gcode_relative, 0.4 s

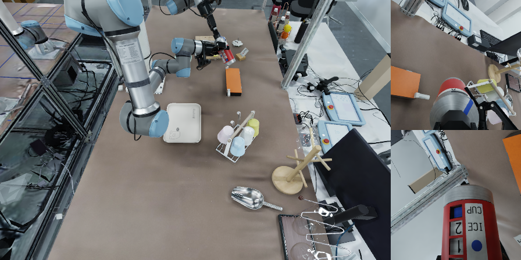R 523 -76 319, 85 42 -32, -50 44 -74, 68. L 468 -27 391, 48 -55 -68, 1 -77 64, 38. Camera 413 -1138 1000, -3 58 -81, 100 6 0

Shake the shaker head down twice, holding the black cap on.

T1 G91 G1 X-8.9 Y8.2 Z-16.6 A7.6 B7.1 C0.5 S27.9
T2 G91 G1 X0.9 Y-2.3 Z-5.5 A7.3 B7.4 C0.3 S0.0
